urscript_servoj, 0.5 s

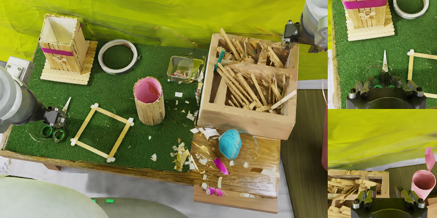R joints -123 -15 78 105 138 -41 46, 474 -407 133, 31 -4 -95, -13 -99 0, 40. L joints 0 -41 63 -119 -127 25 -68, 366 110 13, 25 -6 -97, -26 -96 0, 40. Camera 2 -198 877, 41 7 -91, 3 -100 -6
servoj([-2.1420, -0.2560, 1.3659, 1.8339, 2.4113, -0.7208, 0.7991]) # right
rq_move(148) # right
servoj([-0.0058, -0.7199, 1.1022, -2.0705, -2.2080, 0.4361, -1.1934]) # left
rq_move(150) # left

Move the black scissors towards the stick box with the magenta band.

rq_move(150) # right
servoj([-0.0064, -0.7245, 1.1023, -2.0694, -2.2099, 0.4335, -1.1953]) # left
rq_move(224) # left
